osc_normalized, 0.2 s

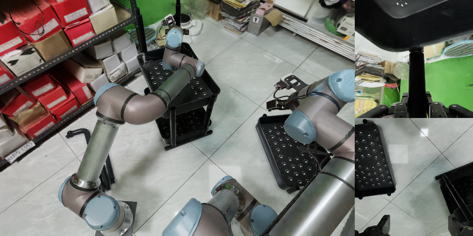R 375 -359 599, 45 1 -89, -2 100 0, 88. L 993 72 523, 91 -1 -42, 1 100 0, 27. Camera -97 14 1209, 55 3 -83, 6 -100 0

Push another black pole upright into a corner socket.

[0.000, 0.000, 0.000, 0.000, 0.000, 0.000, -1.00, 0.000, 0.000, -0.015, 0.000, 0.000, 0.000, 1.00]
